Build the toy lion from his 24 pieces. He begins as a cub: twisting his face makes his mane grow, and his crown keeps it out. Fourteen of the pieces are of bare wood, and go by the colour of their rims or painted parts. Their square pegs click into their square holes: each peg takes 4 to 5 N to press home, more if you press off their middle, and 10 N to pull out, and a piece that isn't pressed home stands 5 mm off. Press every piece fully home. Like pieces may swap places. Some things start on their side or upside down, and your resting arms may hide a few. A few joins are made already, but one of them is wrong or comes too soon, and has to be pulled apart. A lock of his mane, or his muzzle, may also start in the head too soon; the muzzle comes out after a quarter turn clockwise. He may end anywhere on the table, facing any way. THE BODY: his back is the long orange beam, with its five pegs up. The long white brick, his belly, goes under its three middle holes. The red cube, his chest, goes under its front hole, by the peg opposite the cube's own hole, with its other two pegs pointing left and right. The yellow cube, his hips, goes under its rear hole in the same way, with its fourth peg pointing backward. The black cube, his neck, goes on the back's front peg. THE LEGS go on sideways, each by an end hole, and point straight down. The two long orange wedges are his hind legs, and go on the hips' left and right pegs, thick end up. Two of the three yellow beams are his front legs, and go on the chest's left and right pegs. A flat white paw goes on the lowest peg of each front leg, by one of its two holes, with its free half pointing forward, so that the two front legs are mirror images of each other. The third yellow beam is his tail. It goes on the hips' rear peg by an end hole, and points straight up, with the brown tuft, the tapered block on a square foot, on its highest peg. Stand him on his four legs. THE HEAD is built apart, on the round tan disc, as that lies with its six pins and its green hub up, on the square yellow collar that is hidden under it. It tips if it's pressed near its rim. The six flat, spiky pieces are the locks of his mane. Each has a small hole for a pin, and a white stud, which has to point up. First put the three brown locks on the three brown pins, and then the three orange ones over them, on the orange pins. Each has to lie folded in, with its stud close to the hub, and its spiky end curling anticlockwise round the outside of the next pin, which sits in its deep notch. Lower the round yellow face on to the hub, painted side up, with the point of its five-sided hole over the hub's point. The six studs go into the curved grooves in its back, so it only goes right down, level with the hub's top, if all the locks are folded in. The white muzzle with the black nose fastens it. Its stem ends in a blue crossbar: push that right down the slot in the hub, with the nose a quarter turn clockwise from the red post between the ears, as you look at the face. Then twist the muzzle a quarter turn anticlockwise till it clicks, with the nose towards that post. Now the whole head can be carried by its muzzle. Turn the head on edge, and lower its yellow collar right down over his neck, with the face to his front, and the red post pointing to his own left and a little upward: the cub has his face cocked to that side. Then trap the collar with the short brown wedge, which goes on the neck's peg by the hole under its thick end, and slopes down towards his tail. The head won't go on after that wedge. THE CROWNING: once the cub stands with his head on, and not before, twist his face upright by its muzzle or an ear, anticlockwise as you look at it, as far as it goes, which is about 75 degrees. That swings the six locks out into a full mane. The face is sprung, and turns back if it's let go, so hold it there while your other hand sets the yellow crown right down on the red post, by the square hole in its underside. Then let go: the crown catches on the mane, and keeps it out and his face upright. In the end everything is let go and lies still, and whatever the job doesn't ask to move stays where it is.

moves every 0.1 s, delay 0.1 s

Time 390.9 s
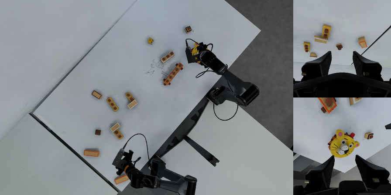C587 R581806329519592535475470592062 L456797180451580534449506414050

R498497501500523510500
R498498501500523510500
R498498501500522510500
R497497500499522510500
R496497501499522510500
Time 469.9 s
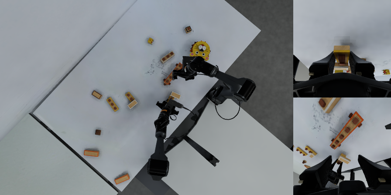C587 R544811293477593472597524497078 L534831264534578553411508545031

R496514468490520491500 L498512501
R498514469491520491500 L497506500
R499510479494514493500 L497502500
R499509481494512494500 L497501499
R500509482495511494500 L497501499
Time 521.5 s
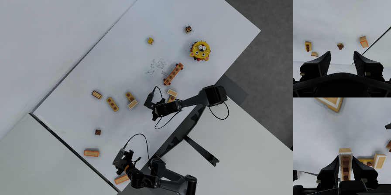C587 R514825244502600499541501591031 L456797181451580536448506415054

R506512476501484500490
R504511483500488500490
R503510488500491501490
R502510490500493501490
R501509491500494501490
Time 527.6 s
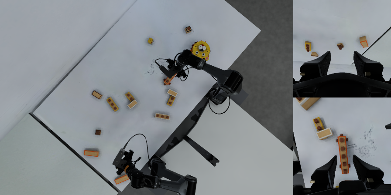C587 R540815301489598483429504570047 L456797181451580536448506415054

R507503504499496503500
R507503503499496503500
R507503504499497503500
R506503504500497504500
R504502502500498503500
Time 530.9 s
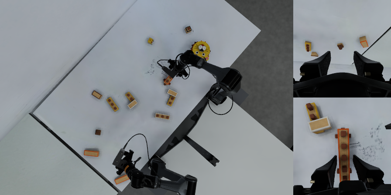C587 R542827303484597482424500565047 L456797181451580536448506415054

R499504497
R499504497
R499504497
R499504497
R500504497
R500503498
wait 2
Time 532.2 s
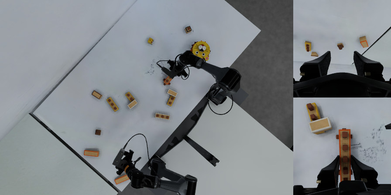C587 R542828302485597481423501564031 L456797181451580536448506415054

R500500500500500500470
R499483501502501501490
R498465502503502502490
R496446501507504506490
R496433501510507509490
R497430498511509512490
R499430496511511513490
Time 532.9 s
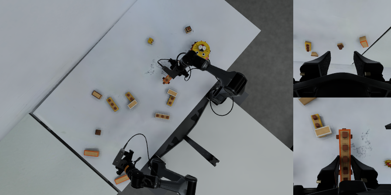C587 R540813302478597489427491567031 L456797181451580536448506415054

R498444489508514509490
R497456483504516506490
R494474476500519501490
R491484472498522498490
R490490470497524497490
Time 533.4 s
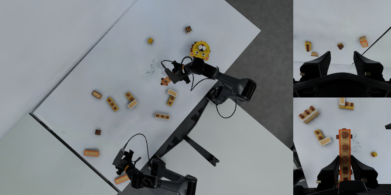C587 R537797294470595500441482579031 L456797181451580536448506415054

R490490470497525498490
R489495470498526499490
R488499471498526501490
R487508472498526502490
R485515472498526504490
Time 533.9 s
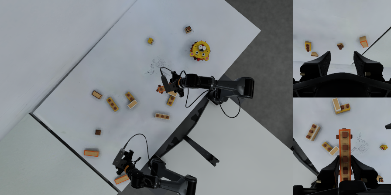C587 R533797279475597504469488594031 L456797181451580536448506415054

R489513482499519504490
R490514482499517505490
R490515478499516506490
R490513480499514506490
R491514476497514507490
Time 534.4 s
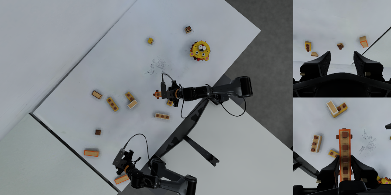C587 R530804268474596508494490599031 L456797181451580536448506415054

R492515472496514508490
R493513474496513508490
R494511476496511507490
R495508479497508507490
R495507480497507506490
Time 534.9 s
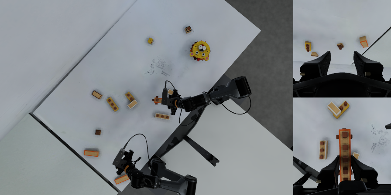C587 R528811257470595508511495599031 L456797181451580536448506415054

R495506483497506506490
R495502490498504505490
R495500492499503504490
R495499493500502503490
R495500492500501503490
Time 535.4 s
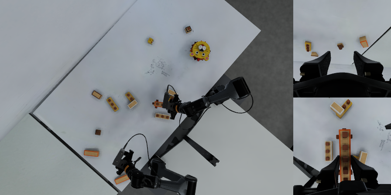C587 R528814250467594507518499598031 L456797181451580536448506415054

R495499492500501503490
R495499493500501503490
R495499493500501503490
R495499494500501503490
R495497497500500503490
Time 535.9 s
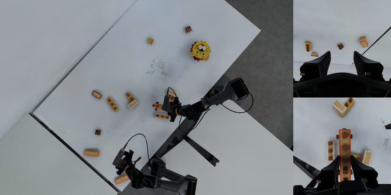C587 R528816247467594507519500598031 L456797181451580536448506415054

R495496499500500503490
R495496501500500503490
R495496501500500503490
R495496501
R495496501
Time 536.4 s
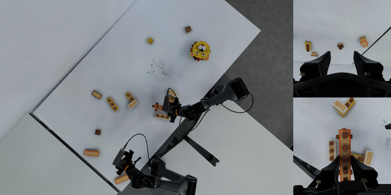C587 R528816246466594506520501598031 L456797181451580536448506415054

R496496502
R496496502
R496496502
R495496502
R495495501
R496496501
R496496501
R496496501
R496496501
R496496501
R496496501
R497496501
R497497501
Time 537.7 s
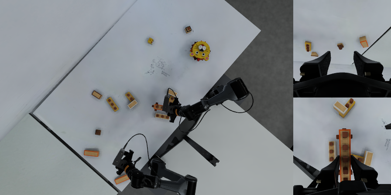C587 R528816246465593507519500598031 L456797181451580536448506415054

R498497500
R498497500
R498497500
R498497500
R499497500
R499497500
R497497493
R495496486
R494497481
R495498480501499500490
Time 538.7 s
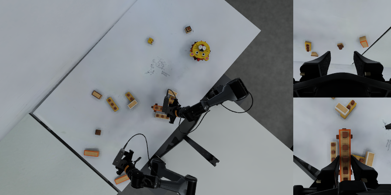C587 R526815243464593506519501598031 L456797181451580536448506415054

R496499481
R496499481
R497499487
R498500492
R499500494
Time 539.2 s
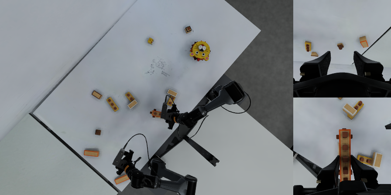C587 R525815236464593506518501598031 L456797181451580536448506415054

R499500494
R499501493
R499502495
R500504497
R500504498
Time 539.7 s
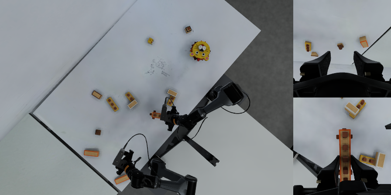C587 R524816234464593507518500598031 L456797181451580536448506415054

R500504498
R500505498
R501506499
R501508500
R501508501
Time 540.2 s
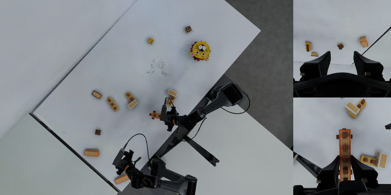C587 R524818233463593507519500598031 L456797181451580536448506415054

R501507501
R501504502
R501503502
R501503502
R501503502
R501502502
R501502502
R501502501
R501502502
R501502502
R501502502
R501502501
R501502501
R501502501
R501502502
R501502502
R501502502
R501501501
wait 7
R500502500
R499503499
R496502500
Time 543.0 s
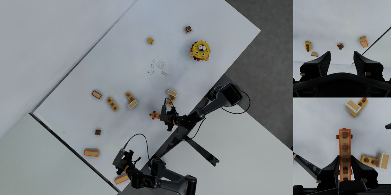C587 R524819233464593507518500598031 L456797181451580536448506415054

R494500501
R494499501
R493498500499500500490
R493498498498500499490
R493498497498499498490
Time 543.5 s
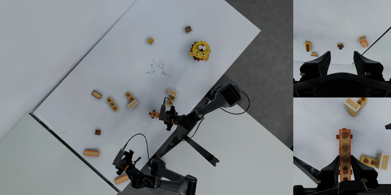C587 R523821234465593508519498598031 L456797181451580536448506415054

R493498497498499497490
R494498498498500496490
R494498499498500495490
R495498499498500495490
R495498498498500496490
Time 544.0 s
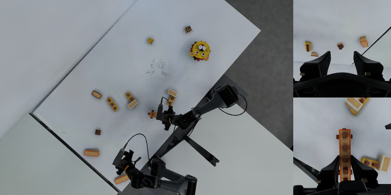C587 R521822234471595507519499598031 L456797181451580536448506415054

R495499498498500496490
R495499498498500496490
R496499498498500496490
R496500498498500498490
R496500497
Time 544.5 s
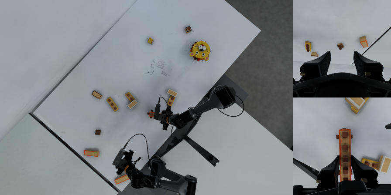C587 R520823235476597506519498598031 L456797181451580536448506415054

R497501498
R498502498
R497502498
R498502497
R498502498
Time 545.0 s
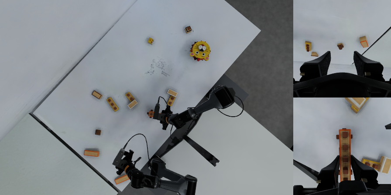C587 R520824235476597506519499598031 L456797181451580536448506415054

R499501498
R499500498
R499500498
R499500498
R499500498
R499500498
R499500498
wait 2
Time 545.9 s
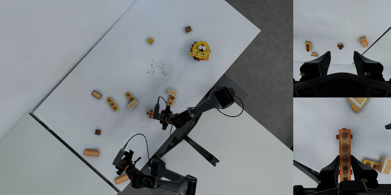C587 R519824234476597505519499598031 L456797181451580536448506415054

hold
hold
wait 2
R501499498500499499490
R501499497
R501500497
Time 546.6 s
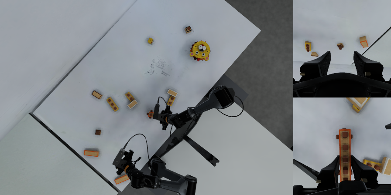C587 R519825234476597505518500598031 L456797181451580536448506415054

R500501499
hold
R499501500
R499501500
R499501501
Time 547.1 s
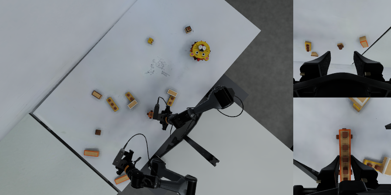C587 R520825234477597505518500598031 L456797181451580536448506415054

R499501501
R499502501
R500502501
R500503501
hold
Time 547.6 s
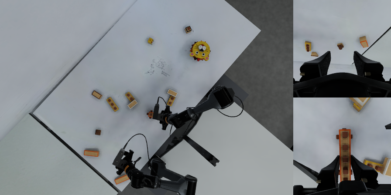C587 R519826234477597504518500598031 L456797181451580536448506415054

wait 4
R507511504502502496490
R514520506503502492490
R518525508504503490490
R518526508504502489490
R521530509505503488490
R524533510505503486490
R526536511506503485490
R525536511506503486490
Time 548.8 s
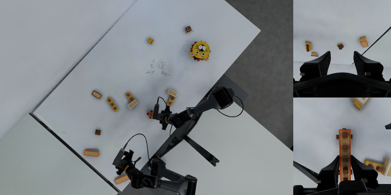C587 R520827234477597504518500598031 L456797181451580536448506415054

R526537511506504486490
R525535511505503486490
R527537512506503485490
R529538513506504484490
R531540514507504483490
R532539514507504483490
R531537514507504484490
R531537514506504484490
R531537514506504484490
R531537514507504484490
R531537514507504484490
R531537514507504484490
R531537514507504484490
R531537514507504484490
R531537514507504484490
R531537514507504484490
R531537514507504484490
R531537514507504484490
R521525510505502489490
R511514506503501495490
R502502502501500500490
R493493497499499505490
R497496499500499503490
R498498499
R497498500
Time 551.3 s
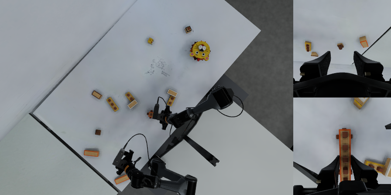C587 R520828234478597504518500598031 L456797181451580536448506415054

R497498500
R497498500
R497498500
R497498500
R497498500
R498498500
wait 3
R500498500
R500497500
R500497500
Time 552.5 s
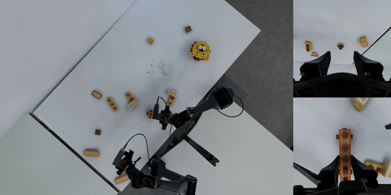C587 R519828234476597504518500598031 L456797181451580536448506415054

R501496500
R501496499500500499518
R501496500500500499518
R501496500500500499515
R501496500
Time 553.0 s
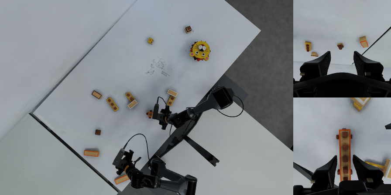C587 R519828234476597505518500598047 L456797181451580536448506415054

R501496500
R501496500
R501496500
R501497499
R501498499
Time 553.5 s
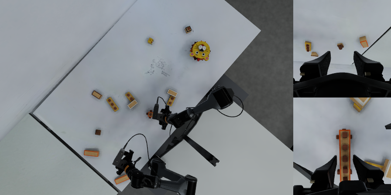C587 R519827234476597505517499599047 L456797181451580536448506415054

hold
hold
hold
hold
hold
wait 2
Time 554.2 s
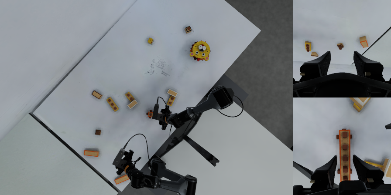C587 R519827234477597505518499598047 L456797181451580536448506415054

hold
R503484499
R506469499
R504457504500501500500
R502453509500502500500
R495466521500505499500
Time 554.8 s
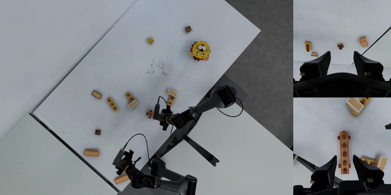C587 R519816234476597504518500598047 L456797181451580536448506415054

R490479532500507498500
R489492531501507497500
R489498534501507498500
R488502536500507498500
R486505540500508498500
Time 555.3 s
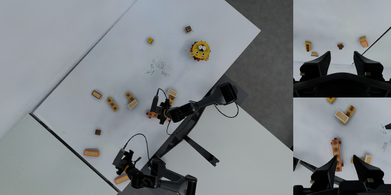C587 R515808247478597506528500596047 L456797181451580536448506415054

R490505529500505498500
R492506529500505498500
R492507533500506498500
R490507540500508498500
R492506530500506498500
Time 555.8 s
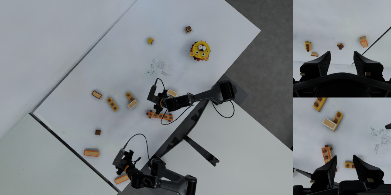C587 R511808260479598507536501593047 L456797181451580536448506415054

R494506530500506498500
R496506534500506498500
R496507540500507498500
R497507530500506498500
R498506530500506498500
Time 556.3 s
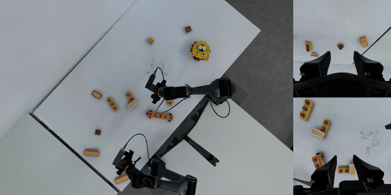C587 R509808275481598509545501589047 L456797181451580536448506415054

R499506535500506498500
R500506542500507498500
R500507531500505498500
R502507531500506499500
R503507534499506499500
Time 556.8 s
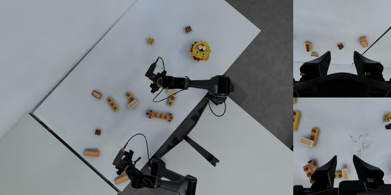C587 R508808288482598511553500585047 L456797181451580536448506415054

R504506541499507499500
R502506531500505499500
R504505530500505499500
R506506534500506499500
R508506541499507499500
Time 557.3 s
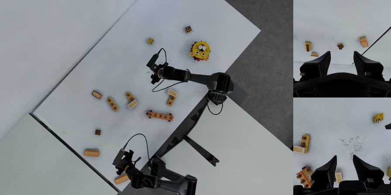C587 R510809302483598512559501581047 L456797181451580536448506415054

R506506531500506499500
R508506530500506499500
R510506532499506499500
R513506539499507499500
R510506530500505499500
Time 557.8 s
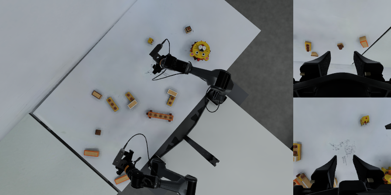C587 R513809316484598513567501575047 L456797181451580536448506415054

R512506529500505499500
R514506532500506499500
R517505538500507500500
R512505529500505500500
R514505528500505500500
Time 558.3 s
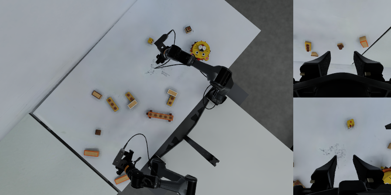C587 R520809330486598514573501568047 L456797181451580536448506415054

R516505531500506500500
R519505536500507500500
R514505528500505500500
R516505527500505500500
R520505530500506500500
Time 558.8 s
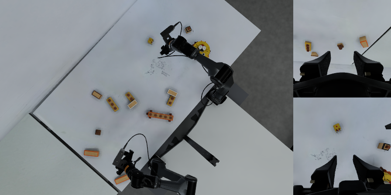C587 R526809342487598516578500562047 L456797181451580536448506415054

R524505534500507500500
R518505526500505500500
R519505525500505500500
R522504527500506500500
R527504531500507500500
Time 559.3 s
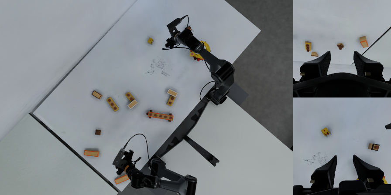C587 R535809353487598517583501556047 L456797181451580536448506415054

R520505524500505500500
R522505522500505500500
R526505524500505500500
R530504528500507500500
R523505522500505500500
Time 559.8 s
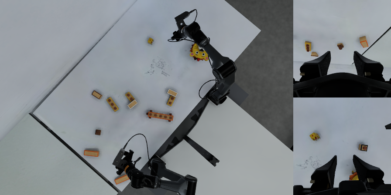C587 R545809363488597519587501549047 L456797181451580536448506415054

R524505521500505500500
R527506522500505500500
R532506526501506500500
R531515524501506500500
R526521520500505500500
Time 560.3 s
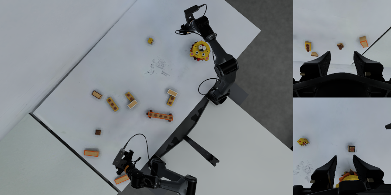C587 R557809372490597521591500542047 L456797181451580536448506415054

R520525515500504500500
R512528509499503500500
R506527505
R503525503
R502522502
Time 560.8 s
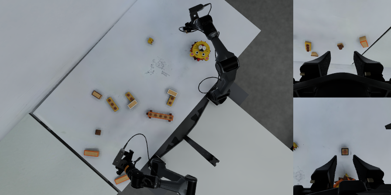C587 R563816377491597522592500538047 L456797181451580536448506415054

R502520502
R502518502
R503517502
R503518502
R503517501
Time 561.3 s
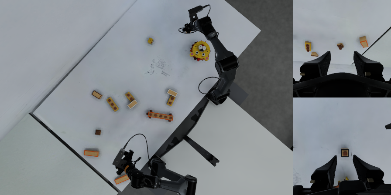C587 R563820377490597522592500538047 L456797181451580536448506415054

R502514501
R502511501
R502509501
R502509500
R502509500
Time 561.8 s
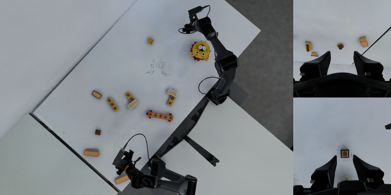C587 R563822377490597522592500538047 L456797181451580536448506415054

R502508500
R502506500
R501506500
R501505500
R501504500
